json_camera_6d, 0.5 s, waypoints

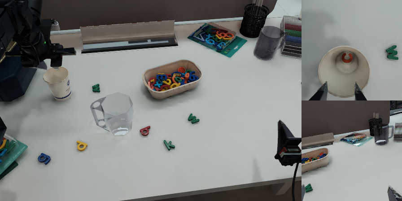R 313 55 567, -13 -69 72, 98 4 21, 88. L -274 -93 748, -1 32 95, 100 -3 2, 26. Camera 622, 0 -67 -74
{"right": {"position": [0.313, 0.055, 0.567], "rotation": [0.176, -0.725, -0.666, 0.976, 0.041, 0.214], "gripper": 0.088}, "left": {"position": [-0.274, -0.093, 0.748], "rotation": [-0.031, -0.948, 0.315, 0.999, -0.027, 0.017], "gripper": 0.026}}

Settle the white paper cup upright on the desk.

{"right": {"position": [0.313, 0.055, 0.567], "rotation": [0.176, -0.725, -0.666, 0.976, 0.040, 0.214], "gripper": 0.088}, "left": {"position": [-0.274, -0.106, 0.718], "rotation": [-0.027, -0.971, 0.238, 1.000, -0.022, 0.022], "gripper": 0.025}}
